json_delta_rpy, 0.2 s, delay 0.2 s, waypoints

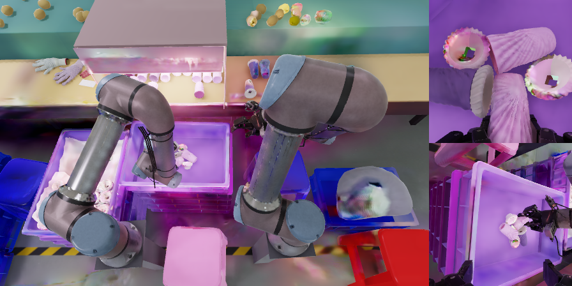R 458 -174 1, 8 63 -77, 0 77 63, 87. L 447 177 -276, 10 -14 -99, -82 -57 0, 49. Camera -150 -45 937, 51 -1 -86, -6 -100 -2

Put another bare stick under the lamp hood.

{"right": {"position": {"x": -0.2, "y": 0.1, "z": -0.7}, "rotation": {"roll": -0.3, "pitch": -0.1, "yaw": -0.2}}, "left": {"position": {"x": 1.2, "y": -0.5, "z": 100.7}, "rotation": {"roll": 1.4, "pitch": 0.2, "yaw": -4.5}, "grip": 0.11}}
